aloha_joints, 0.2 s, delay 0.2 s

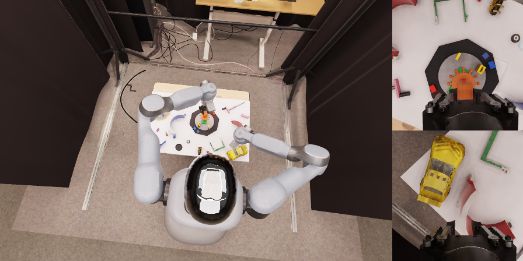R joints 6 38 -73 110 -40 -20 -69, 408 -250 111, 27 -21 -94, 63 78 0, 30. L joints -26 -78 82 -65 0 -13 67, 540 19 158, -1 0 -100, -40 92 0, 28. Camera -1 42 1400, 31 2 -95, 10 -99 1
[-0.455, -1.353, 1.424, -1.128, -0.001, -0.225, 1.173, 0.27, 0.112, 0.659, -1.277, 1.914, -0.700, -0.344, -1.211, 0.29]

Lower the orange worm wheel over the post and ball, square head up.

[-0.442, -1.364, 1.431, -1.111, 0.006, -0.229, 1.165, 0.15, 0.112, 0.659, -1.277, 1.914, -0.700, -0.344, -1.211, 0.30]
